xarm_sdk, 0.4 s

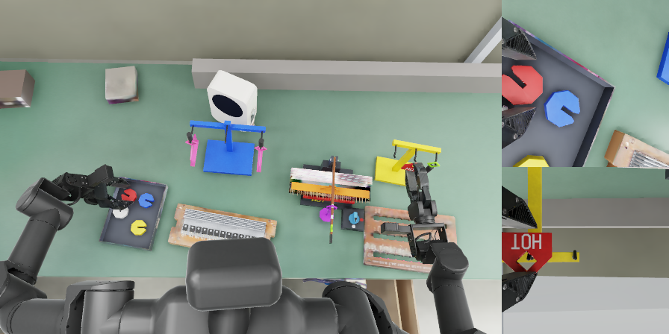R 454 -533 193, 100 5 3, -3 1 100, 54. L 411 376 22, 18 -53 -83, -95 -31 0, 60. Camera 0 -30 1278, 38 -1 -92, 1 -100 1
right.set_servo_cartesian([454.4, -533.4, 192.9, 88.3, 0.8, 93.1])
right.set_gripper_position(422)
left.set_servo_cartesian([411.4, 375.9, 22.3, -179.8, -34.2, -71.8])
left.set_gripper_position(473)

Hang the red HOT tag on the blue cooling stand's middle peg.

right.set_servo_cartesian([447.4, -494.8, 205.2, 88.4, 0.5, 93.3])
right.set_gripper_position(97)
left.set_servo_cartesian([405.6, 391.9, 59.1, -179.8, -34.3, -71.9])
left.set_gripper_position(482)
